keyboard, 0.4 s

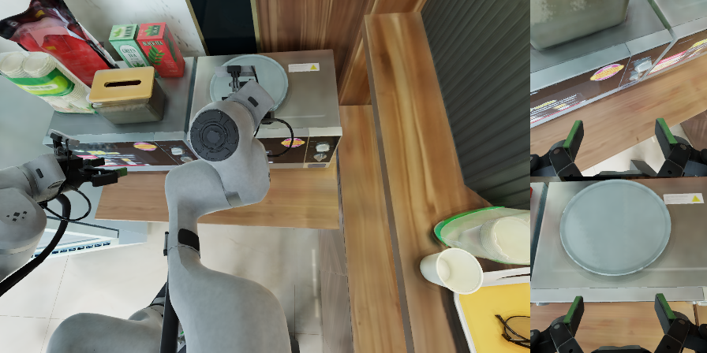R -96 555 369, -2 79 61, 100 1 1, 86. L -493 627 268, 34 78 52, 91 -13 -40, 86. Camera 956, -7 94 33, 100 8 0

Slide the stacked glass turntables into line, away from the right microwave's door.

R> w1 x1 L> x1
